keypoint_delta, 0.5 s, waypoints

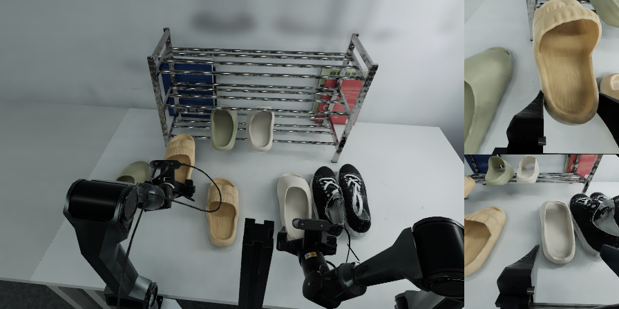R 198 720 398, 8 50 86, 100 -1 -8, 100. L -181 743 579, 3 69 72, 100 -2 -3, 75. Camera 806, 0 72 70, 100 0 0

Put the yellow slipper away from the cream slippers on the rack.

R500500500496500501505500500 L519446615471511487552508493
